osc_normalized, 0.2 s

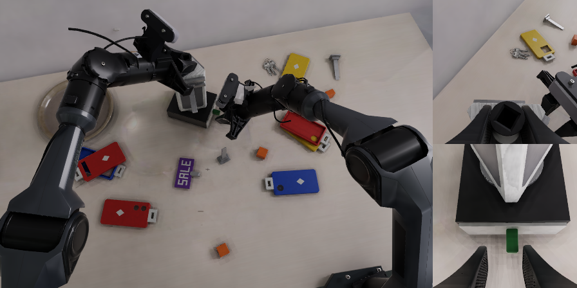R 491 -85 31, 31 57 -77, 86 -51 -3, 28. L 539 -14 210, 39 -71 -59, -88 -48 -1, 24. Camera 116 11 764, 37 -8 -92, -21 -98 0

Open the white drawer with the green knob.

[0.013, 0.022, -0.025, 0.002, 0.004, -0.005, 0.44, 0.000, 0.000, 0.000, 0.000, 0.000, 0.000, 1.00]
